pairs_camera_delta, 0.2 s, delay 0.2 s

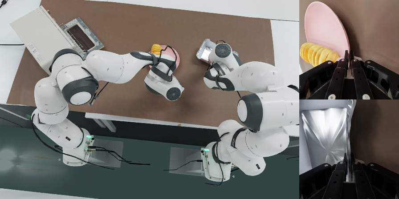R 383 -218 1275, 16 1 99, -49 87 8, 8. L 91 -157 1261, -6 -38 92, 4 92 39, 6. Camera 1166, 1 -32 -95

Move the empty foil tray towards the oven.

R: position x=+0 y=-1 z=-3 rotation rx=-0.2 ry=+0.1 rz=-0.1 grip=-1 | L: position x=+0 y=-1 z=-4 rotation rx=+0.2 ry=+0.0 rz=-0.1 grip=-6
